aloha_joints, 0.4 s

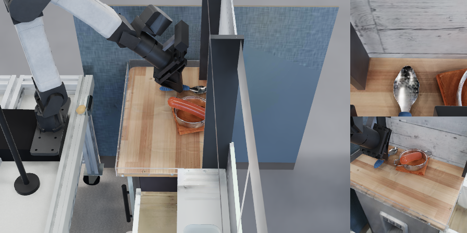R joints 28 87 38 3 20 20, 328 122 21, 73 -1 -68, -1 -100 0, 18. Camera 329 -830 881, -1 70 -72, 100 1 0
[0.482, 1.522, 0.661, 0.051, 0.352, 0.352, 0.25]

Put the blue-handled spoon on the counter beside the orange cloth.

[0.490, 1.547, 0.627, 0.101, 0.362, 0.355, 0.48]
